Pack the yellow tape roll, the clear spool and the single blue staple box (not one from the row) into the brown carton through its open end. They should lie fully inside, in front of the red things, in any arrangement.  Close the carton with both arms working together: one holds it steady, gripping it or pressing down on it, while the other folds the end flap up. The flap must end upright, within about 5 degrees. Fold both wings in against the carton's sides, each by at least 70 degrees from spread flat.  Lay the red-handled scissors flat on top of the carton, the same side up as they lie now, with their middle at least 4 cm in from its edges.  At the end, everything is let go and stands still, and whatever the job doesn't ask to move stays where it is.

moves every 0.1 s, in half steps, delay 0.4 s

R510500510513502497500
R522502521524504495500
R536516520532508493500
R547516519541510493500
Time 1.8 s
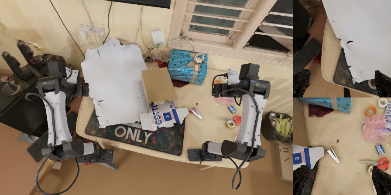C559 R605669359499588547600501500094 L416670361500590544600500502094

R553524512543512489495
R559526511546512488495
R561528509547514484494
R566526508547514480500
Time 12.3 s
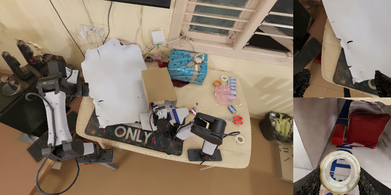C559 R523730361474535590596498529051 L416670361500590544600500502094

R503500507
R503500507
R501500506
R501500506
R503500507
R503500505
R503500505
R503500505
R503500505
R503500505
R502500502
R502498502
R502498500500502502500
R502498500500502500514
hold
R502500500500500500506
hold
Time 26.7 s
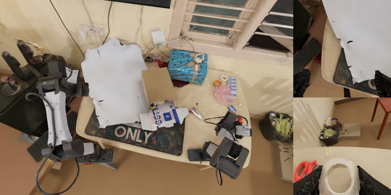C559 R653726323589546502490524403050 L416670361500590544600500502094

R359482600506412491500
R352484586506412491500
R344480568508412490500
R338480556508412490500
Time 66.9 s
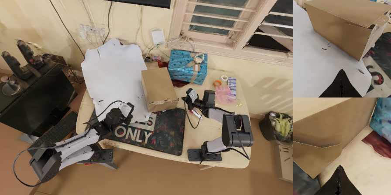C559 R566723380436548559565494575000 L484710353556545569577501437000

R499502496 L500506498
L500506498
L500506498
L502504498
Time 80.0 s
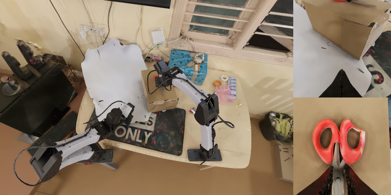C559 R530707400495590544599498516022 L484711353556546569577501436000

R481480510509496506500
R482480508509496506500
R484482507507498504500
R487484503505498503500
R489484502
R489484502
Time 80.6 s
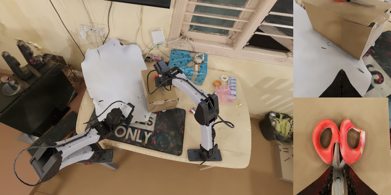C559 R530707400494589545599499516022 L484711353556546569577501436000

R489484502
R491486502
R492486500
R492486500
R492486500
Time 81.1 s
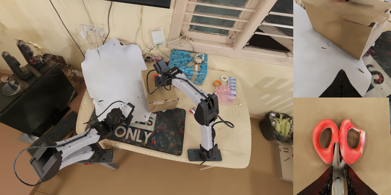C559 R529706401493589546599499517022 L484711353556546569577501436000

R492486500
R492486500
R492486500
R492486500
R492486500
R496488501
R498490502
R500492502
R502492502
R502496500
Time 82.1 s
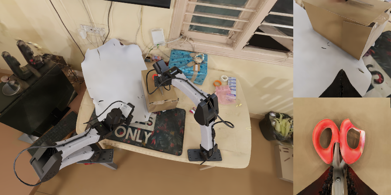C559 R528706401493588546598499517022 L484711353556546569577501436000

hold
hold
hold
hold
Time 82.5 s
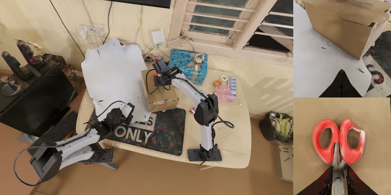C559 R528705401492588547598500517022 L484711353556546569577501436000

R502504500
R500510500498500500500
R500516500497500497507
R502522498
R502520498495500497522
R502520498495500497522
R509500488495500497515
R518480475495500497500
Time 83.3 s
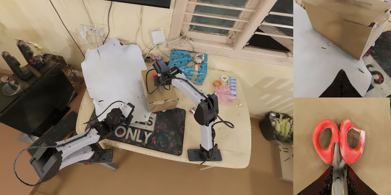C559 R527705401492588547598500517022 L484711353556546569577501436000

R519452471498500500506
R519428467500500500505
R526408436500496500500
R534398403500494500500
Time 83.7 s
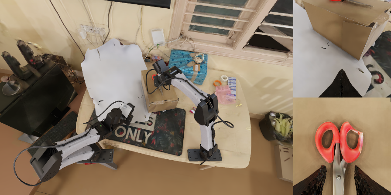C559 R527705401492588547598500517045 L484711353556546569577501436000

R544398385500492500500
R551410382498494500500
R553438401497496497500
R547462416495496497500
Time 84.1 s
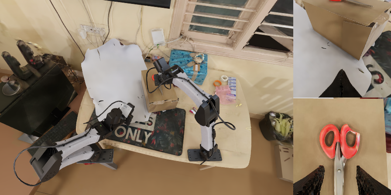C559 R528698399490587549598501518049 L484711353556546569577501436000

R539486435491498494500
R534496448491498494500
R522500474495500495500
R516500493497502497500
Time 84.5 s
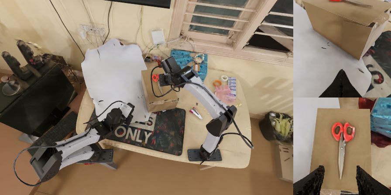C559 R531679386483582555597505522049 L484711353556546569577501436000

R513502495
R513502495
R514502493
R514502493
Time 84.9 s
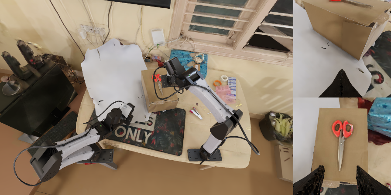C559 R533676382482581555597505523049 L484711353556546569577501436000

R513504495
R513504495
R514502493
R514502493
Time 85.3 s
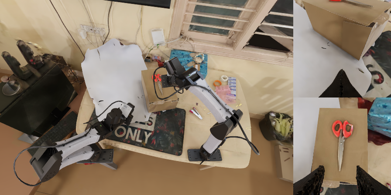C559 R533676382482581555597505523049 L484711353556546569577501436000

R514504493
R514502493
R514502493
R513502495
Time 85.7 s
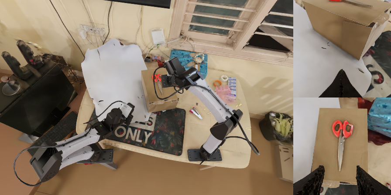C559 R533676382482581555597505523049 L484711353556546569577501436000

R513504495
R514504493
R514504493
R514504493
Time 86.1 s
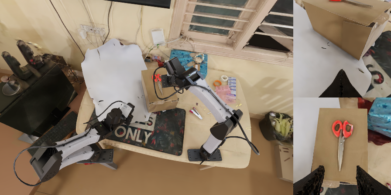C559 R533676382482581555597505523049 L484711353556546569577501436000

R514504493
R514502493
R512504492
R510504492
R510502492
R510502492
R510502492
done
